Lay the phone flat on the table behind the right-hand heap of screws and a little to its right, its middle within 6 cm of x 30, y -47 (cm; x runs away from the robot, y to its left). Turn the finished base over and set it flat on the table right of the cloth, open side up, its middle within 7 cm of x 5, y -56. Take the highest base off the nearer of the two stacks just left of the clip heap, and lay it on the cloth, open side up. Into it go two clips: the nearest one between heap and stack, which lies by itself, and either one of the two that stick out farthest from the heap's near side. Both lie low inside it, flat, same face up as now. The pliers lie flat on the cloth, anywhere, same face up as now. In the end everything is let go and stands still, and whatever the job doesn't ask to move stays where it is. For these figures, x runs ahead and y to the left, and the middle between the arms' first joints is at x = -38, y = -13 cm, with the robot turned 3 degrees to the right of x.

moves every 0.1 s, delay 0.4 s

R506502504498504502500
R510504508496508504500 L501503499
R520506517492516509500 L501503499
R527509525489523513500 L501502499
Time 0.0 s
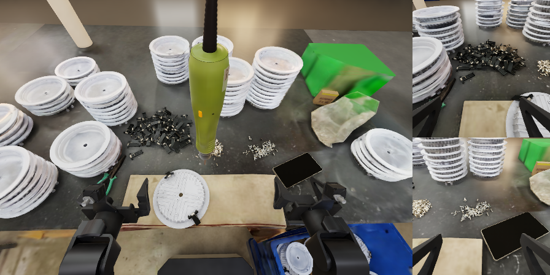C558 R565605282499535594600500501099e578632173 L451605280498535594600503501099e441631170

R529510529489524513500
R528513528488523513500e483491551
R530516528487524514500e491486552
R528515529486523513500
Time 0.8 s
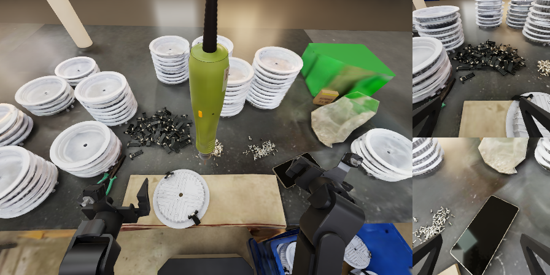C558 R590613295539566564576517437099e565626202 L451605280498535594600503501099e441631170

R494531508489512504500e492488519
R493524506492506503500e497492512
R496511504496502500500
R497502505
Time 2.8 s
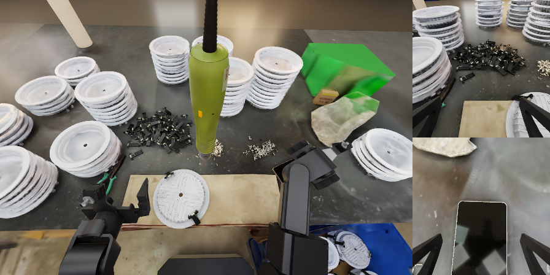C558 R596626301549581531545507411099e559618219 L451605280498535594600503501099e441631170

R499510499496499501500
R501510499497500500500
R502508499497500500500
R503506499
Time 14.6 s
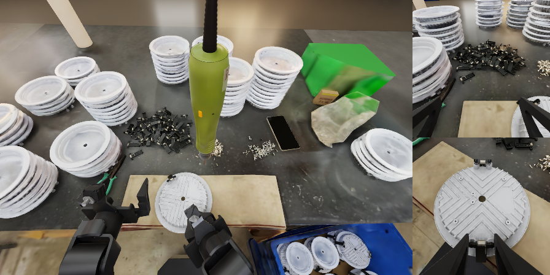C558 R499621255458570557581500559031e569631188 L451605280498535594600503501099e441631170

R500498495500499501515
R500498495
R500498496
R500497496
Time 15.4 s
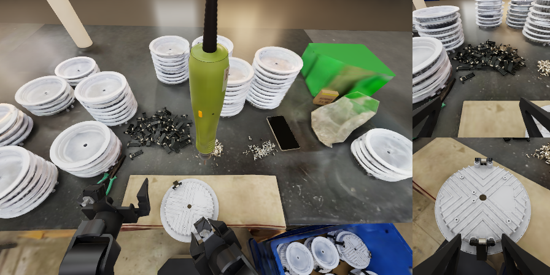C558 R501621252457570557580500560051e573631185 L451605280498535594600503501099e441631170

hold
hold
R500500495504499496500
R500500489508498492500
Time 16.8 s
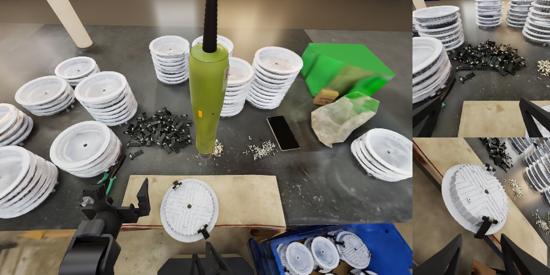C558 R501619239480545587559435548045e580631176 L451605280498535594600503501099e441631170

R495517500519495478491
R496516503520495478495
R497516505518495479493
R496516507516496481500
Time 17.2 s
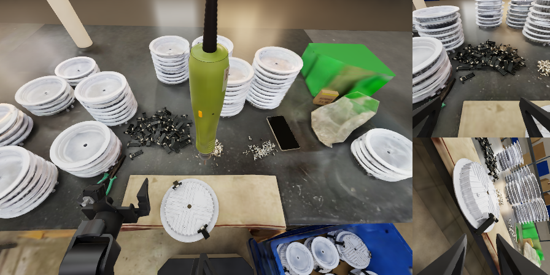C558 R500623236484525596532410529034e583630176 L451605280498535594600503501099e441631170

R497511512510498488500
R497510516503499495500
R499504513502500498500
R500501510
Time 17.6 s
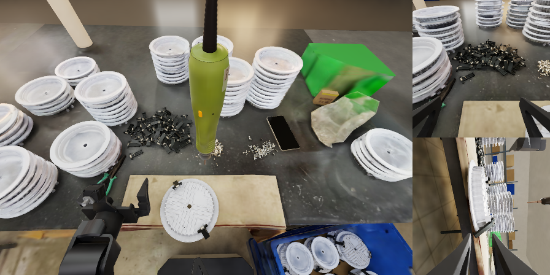C558 R498627235481501598504400502024e586629181 L451605280498535594600503501099e441631170

R501500507
R501500507
R500500507
R500500507
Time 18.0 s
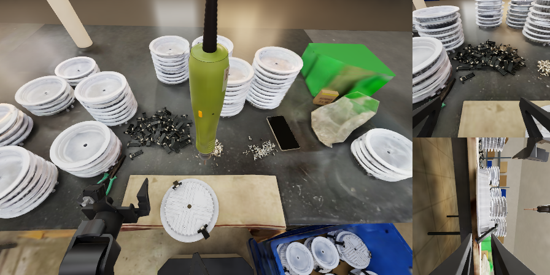C558 R498629237480501598502400501024e586629184 L451605280498535594600503501099e441631170

R500500506
R501500504
hold
hold
hold
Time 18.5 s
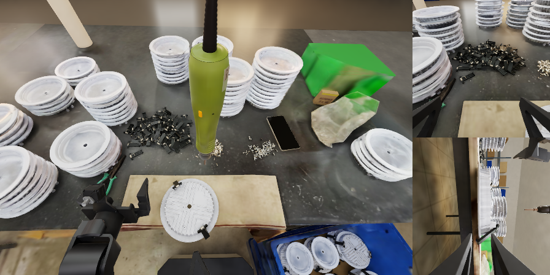C558 R498629238480500598501400500024e586628185 L451605280498535594600503501099e441631170

R497502507
R494503514
R496503518
R497499518
R498499513
R498499510
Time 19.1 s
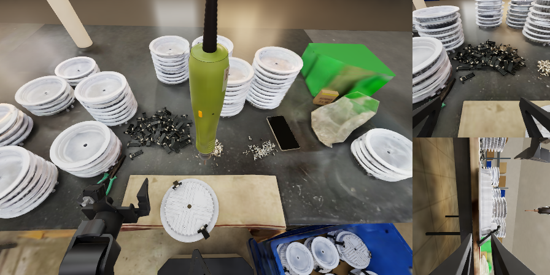C558 R497631241480500598500400500024e585628187 L451605280498535594600503501099e441631170

R498499506
R499499504
R500500503
R499500502
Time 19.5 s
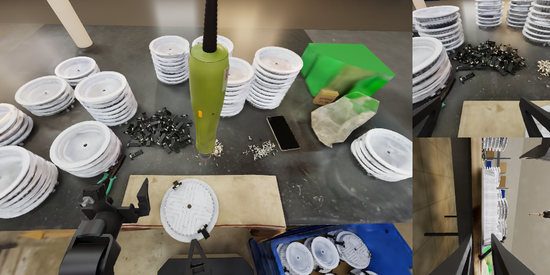C558 R496631245480500598500400500024e584628189 L451605280498535594600503501099e441631170

R500499502500501500476
R500498502500500500476
R499498501500500501491
hold
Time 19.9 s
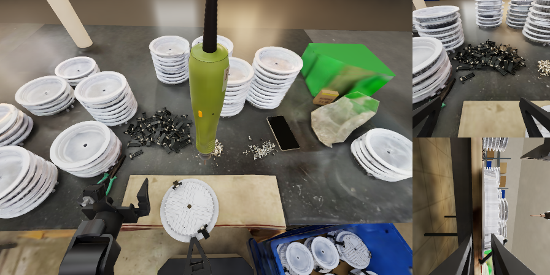C558 R496631246480500598500400500017e584628190 L451605280498535594600503501099e441631170

hold
hold
R501494498500500502498
R502488497501500503498
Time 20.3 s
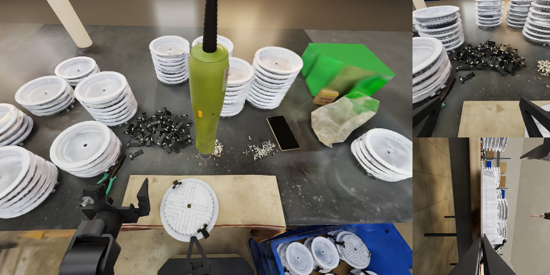C558 R496630247480500598500400500003e585628190 L451605280498535594600503501099e441631170

R512474493502500507498
R522460489503500510498
R519468491503500508498
R508486494501499504498
R501497495
R501497495
R501496495
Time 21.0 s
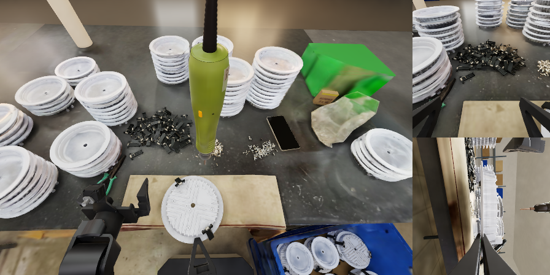C558 R501621246481495598508400497003e587627189 L451605280498535594600503501099e441631170

R500496496
R500497497
R500498498
hold
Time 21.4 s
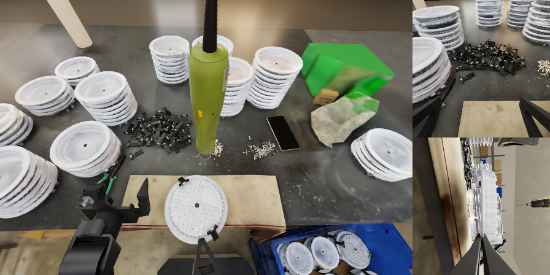C558 R501621245481495598508400497003e589627189 L451605280498535594600503501099e441631170

hold
hold
hold
hold
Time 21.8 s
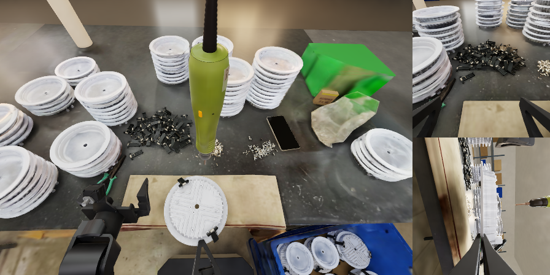C558 R501620245480495598509400497003e589627189 L451605280498535594600503501099e441631170

R507495498498500504498
R514490498497501509498
R531478497496502518498
R544472498494503525498
R549469497495503528498
R545471498496503529498
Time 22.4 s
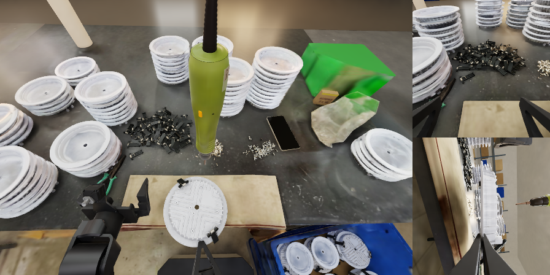C558 R503618243480497598516401500003e592626187 L451605280498535594600503501099e441631170

R543476499497503529498
R542480500497503529498
R542484501498503529498
R541485503498503529498
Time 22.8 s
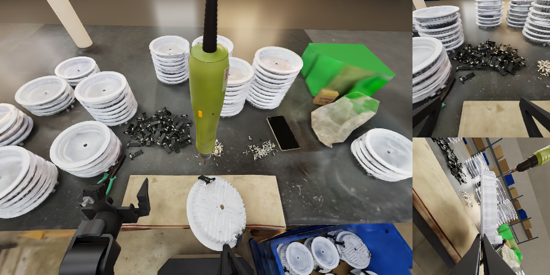C558 R520608243484501599554417510003e603622180 L451605280498535594600503501099e441631170

R541488504498503528498
R541487504499503528498e525481495
R540490505499503528498e526478499
R540491505500503528498
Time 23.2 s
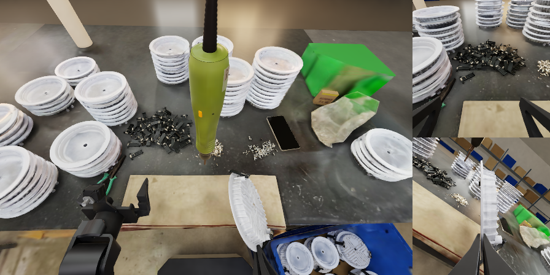C558 R536603243487502599586451512003e613617176 L451605280498535594600503501099e441631170

R538491507501502527498
R537489509501502527498
R540485513503503528498
R545487512504505529498
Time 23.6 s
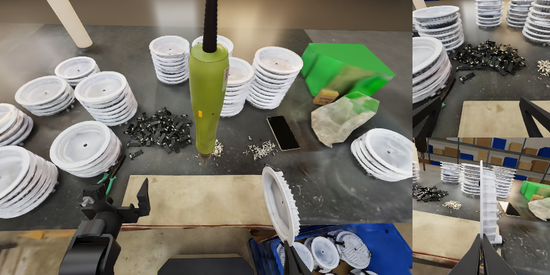C558 R553602246491503600600496509003e623608173 L451605280498535594600503501099e441631170

R549497513502506527498e512479449
R551502516502507525498
R555512517500508525498
R553517516499506525498
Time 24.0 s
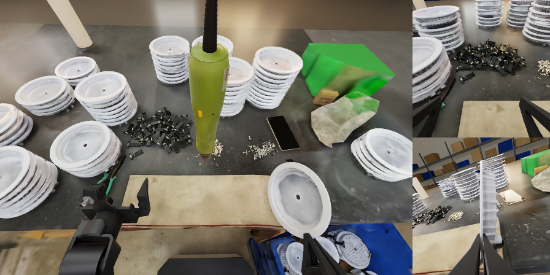C558 R566601249489502599588547508003e633597163 L451605280498535594600503501099e441631170

R554519516499507525498
R554523516499507526498e488507479
R553526515500507526498e484515482
R554531513499507528498
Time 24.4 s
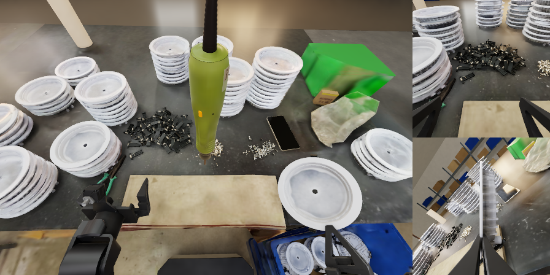C558 R582603255492500600559581505003e634592149 L451605280498535594600503501099e441631170

R551533512498506525498
R548532512499506522498
R534530509500505513498e474529496
R523526508502505503498e469533497
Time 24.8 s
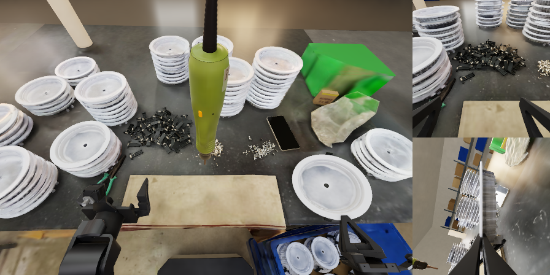C558 R598612260496500600519598501003e630595143 L451605280498535594600503501099e441631170

R515518505502505504498
R510514505500503502498
R509506505e492509502
R508506504e492508501
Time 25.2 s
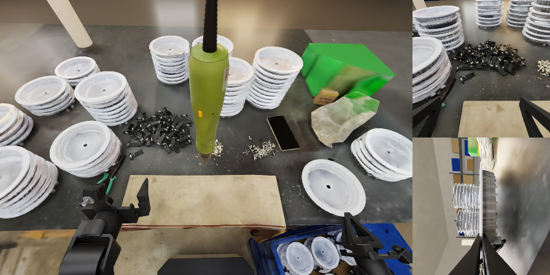C558 R606624261499501600501600499003e625601141 L451605280498535594600503501099e441631170

R508504503500502500522
R508504503499502500522
R508504503499502500516
R507502503
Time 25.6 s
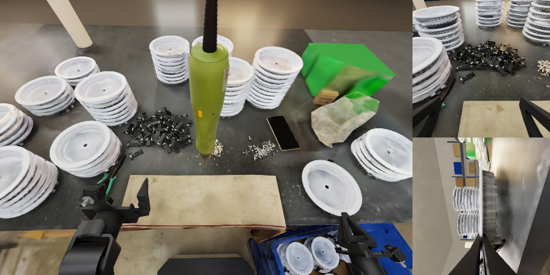C558 R607625262499500600500600500005e620606140 L451605280498535594600503501099e441631170

R506501503
R503501501
R502501501
hold
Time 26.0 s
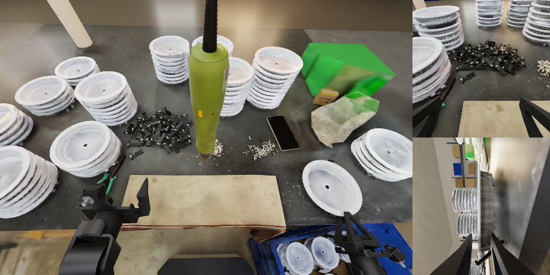C558 R608625263500500600500600500023e620606141 L451605280498535594600503501099e441631170

hold
hold
hold
R500500489 L496500501500500506495
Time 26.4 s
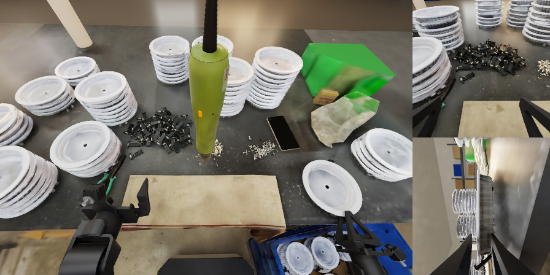C558 R609626263501501600500600499023e620606140 L451605280498535594600503501099e440631170

R499500479 L493500501499499513495
R498494464e487492463 L487501501499499523485
R494486455e483488453 L486502502499500528488
R494479465 L484504502498500529482
R492482478 L485506503497500529488
R494488491 L485506503497500530483
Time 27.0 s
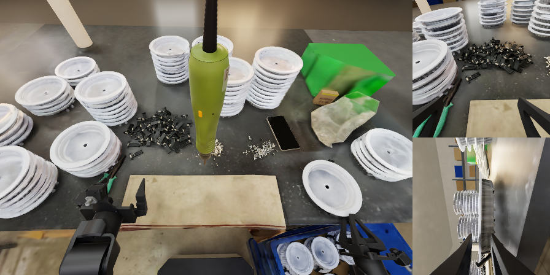C558 R610626257501502600501600498023e619605136 L448605279489535593598521503089e437630170

R495493495e487505492 L484505503497499530489
R496499496e484508493 L484505503498499529483
R498497497 L485505504498500529488
R496495500 L484506504497500530483
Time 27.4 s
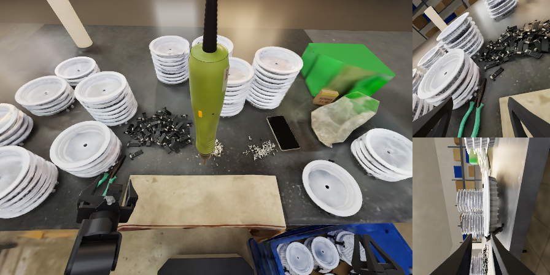C558 R610620248502500600500600500023e614602125 L441606280473530592579561504065e426627171

R496494500 L484506504497499530489
R496496500e487509497 L483506504497499529483
R498499500e484510497 L482506505497499528488
R501497500 L477503506498499523488
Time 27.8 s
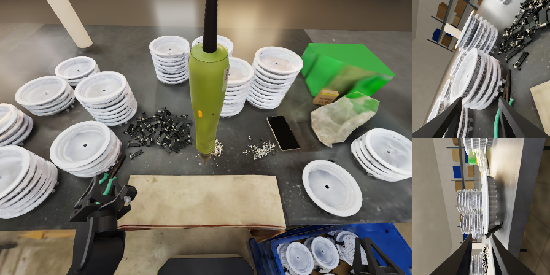C558 R610621247502502600499600498023e611604123 L433606280460517590546589504041e416622172

L475503508498499518495
L477501508499499511500
Re485509499 L481502508499500503500
Re486509499 L489499505
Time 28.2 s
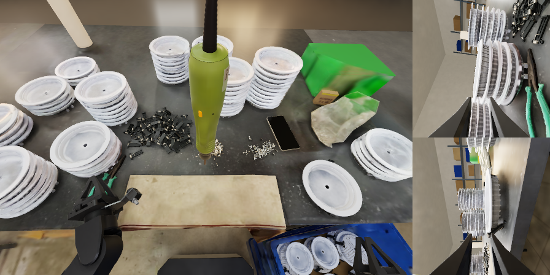C558 R609620247502501600499600499023e608605123 L425607281454502589507600501019e406615172

R502498500 L492498503
L495497503
L495497503
L495497503
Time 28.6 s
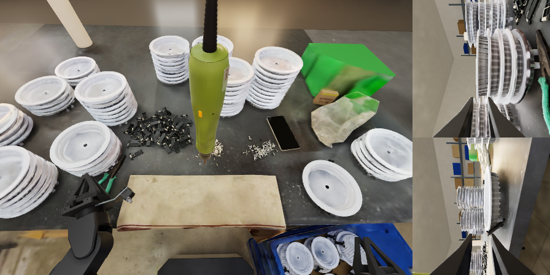C558 R609620247501501600500600499023e607606122 L420608283454501589501600499018e403612172

L495496502
L496497502
L497499501
hold
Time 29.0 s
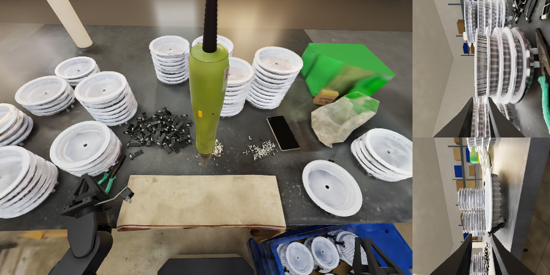C558 R609620247501501600500600499023e605607122 L420608283454501589500600499018e402612172

hold
hold
hold
L497497509
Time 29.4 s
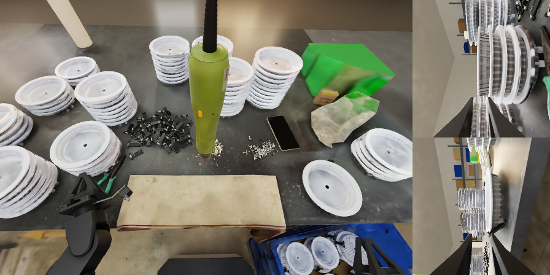C558 R609620247501501600500600499023e605607122 L419607283454500589500600500018e402612174

L494495519
L491494521
L492498517
L494504511
L496503509
L498502505
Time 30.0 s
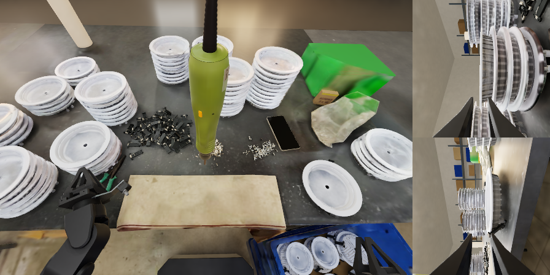C558 R609620247501501600500600499023e605607122 L417605289454499589500600501018e402611176

L500501503
L501501502
hold
L501501501500500500482
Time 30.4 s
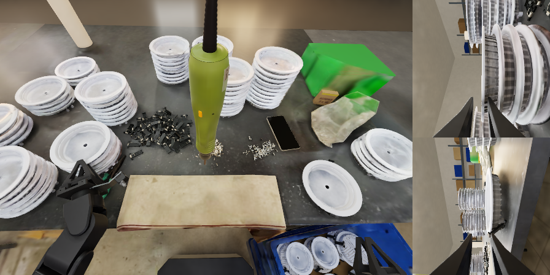C558 R609620247501501600500600499023e605607122 L414606292454500589500600500018e402611179

L502501500500500500482
L502500500500500500494
L503499500
L503499500
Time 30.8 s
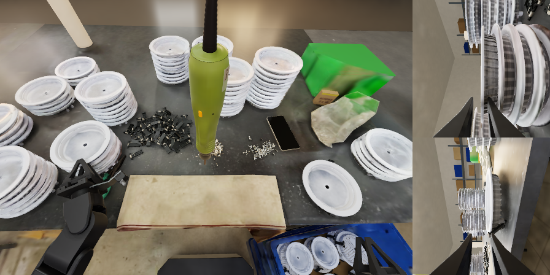C558 R609620247501501600500600499023e605607122 L414606293454500589500600500006e402611180

L502499500
L502493500501501500498
L501487500503501500497
L503474499506502500497
L503463497509502500497
L501467497507501500497
L499480498504500501497
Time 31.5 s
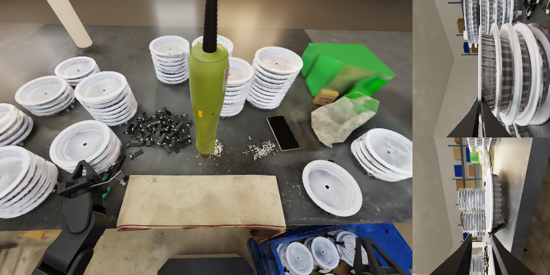C558 R609620247501501600500600499023e605607122 L414606293454500589500600500003e401610180

L499491499
L499493499
L499493499
L499493499
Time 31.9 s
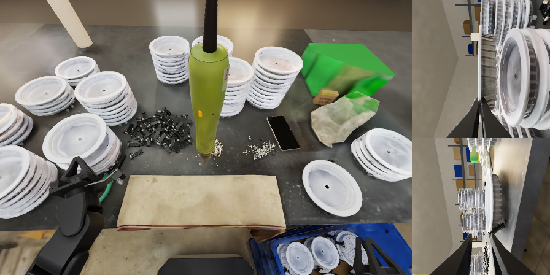C558 R609620247501501600500600499023e605607122 L415599292455495589500600505003e401610180

L499494499
L499496499
L499497500
L499498500
hold
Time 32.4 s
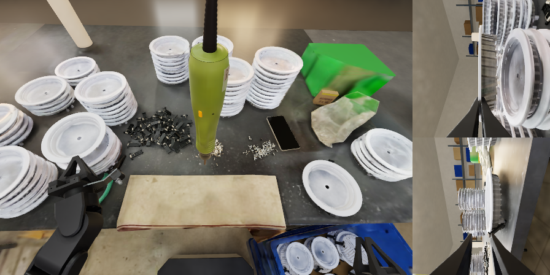C558 R609620247501501600500600499023e605607122 L415598292455495589499600506003e401609180

hold
hold
L509499495500502500497
L518497489500504500497
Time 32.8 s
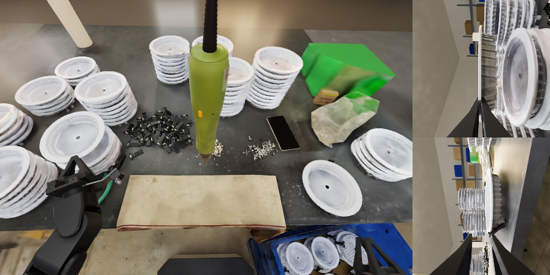C558 R609620247501501600500600499023e605607122 L415597292455494589499600506003e400609180

L540498477499509500497
L557501467497513500497
L569509460496517500497
L570508458497517500497
L567514457497516500497
L566519457497517499497
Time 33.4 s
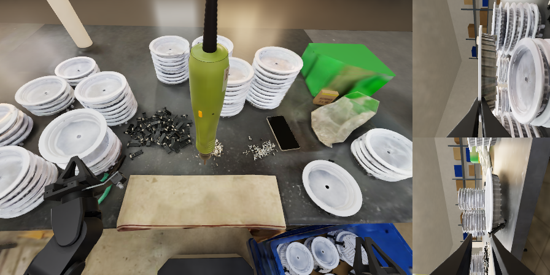C558 R609620247501501600500600499023e605607122 L429593284465493594499600507003e400610178

L566529456495518498497
L565532456494518499497
L564533456494518499497
L562532457495517498497
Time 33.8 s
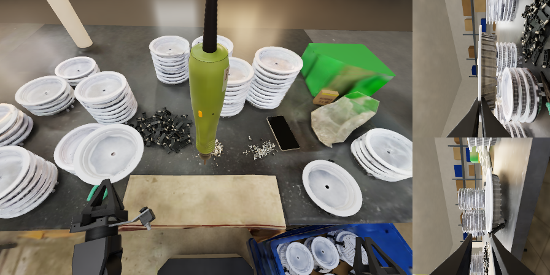C558 R609620247501501600500600499023e605607122 L453596270486493599498600506003e402612172

L555539465495513498497
L548545474495509498497
L534551488495504499497
L525551493495502500497
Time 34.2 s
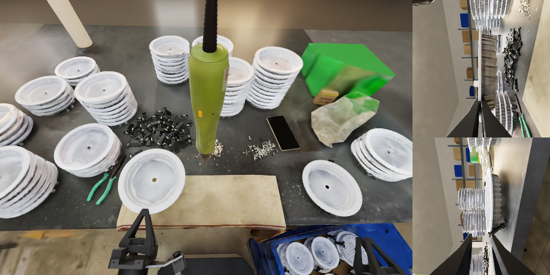C558 R609620247501501600500600499023e605607122 L476604256509495599499600505003e406616167

L515541495495501502497
L510532494494501503497
L507519493496500501497
L507513493497501500497
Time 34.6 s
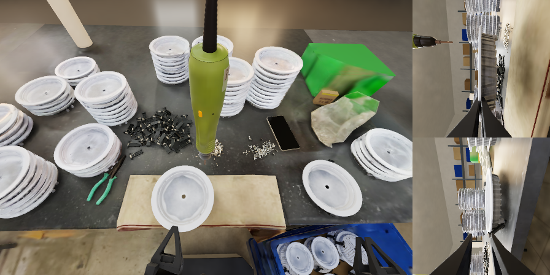C558 R609620247501501600500600499023e605607122 L487617253514496599501600504003e412619165

L508511492497501499518
L507511492497501500518
L508512492496501500514
L507512492496501500500
